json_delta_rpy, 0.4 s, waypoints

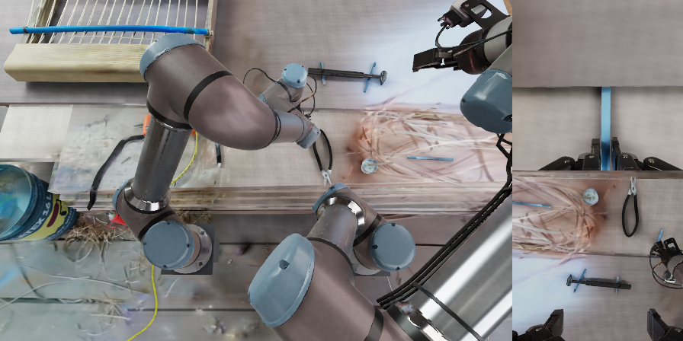R 380 -334 500, 48 3 -88, -3 100 1, 88. L 508 -53 4, 2 0 -100, -4 -100 0, 14. Camera -35 57 999, 32 1 -95, 1 -100 0

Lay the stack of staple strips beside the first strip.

{"left": {"position": {"x": 1.0, "y": 1.0, "z": 5.2}, "rotation": {"roll": 0.0, "pitch": 0.0, "yaw": 0.1}, "grip": 0.28}}
